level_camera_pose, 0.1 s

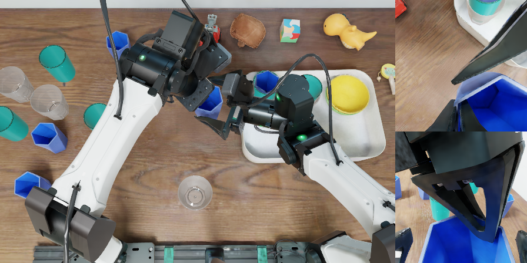R 25 645 291, -93 19 32, 31 -9 95, 87. L 9 647 317, 35 89 29, 67 -1 -74, 5. Camera 906, 1 95 32, 100 -1 0
R506661323407519532531491595087 L502662329535589529567499426005

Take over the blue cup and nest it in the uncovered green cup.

R506663324408520532531492595087 L502662329535589529567499426000
